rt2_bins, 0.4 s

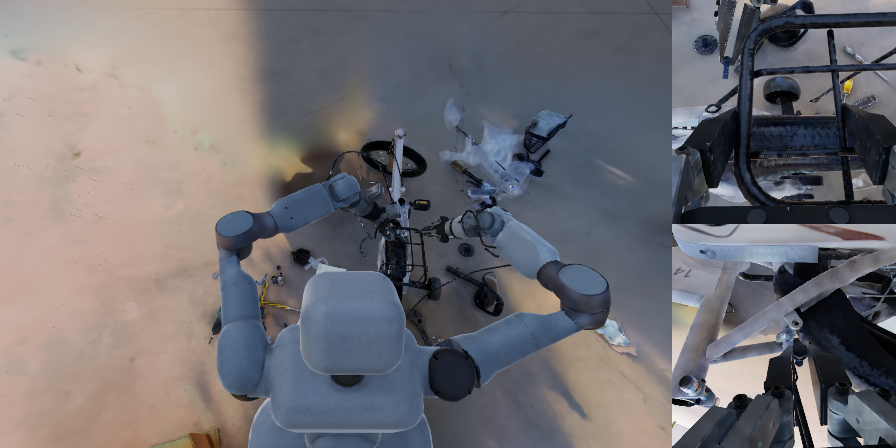R 542 -294 382, 31 57 -76, -94 5 -35, 11. L 495 -207 441, -14 -70 -70, -99 6 14, 67. Camera -134 27 1565, 51 0 -86, 0 -100 1

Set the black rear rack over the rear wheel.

0 128 128 128 128 128 128 255 128 128 120 128 128 128 189
